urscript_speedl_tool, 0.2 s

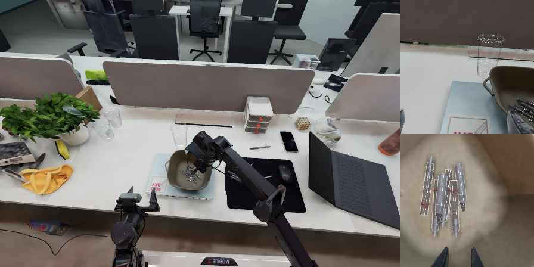R 6 739 437, -26 94 22, 67 1 74, 19. L -225 694 303, 4 4 100, 100 -7 -4, 86. Camera 859, 0 75 66, 100 -1 0

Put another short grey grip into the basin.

speedl(in_tool([-0.162, 0.232, -0.062, 0.24, -0.13, -0.41]), a=5) # right
rq_move(199) # right
speedl(in_tool([0.000, 0.000, 0.000, 0.00, 0.00, 0.00]), a=5) # left
rq_move(0) # left
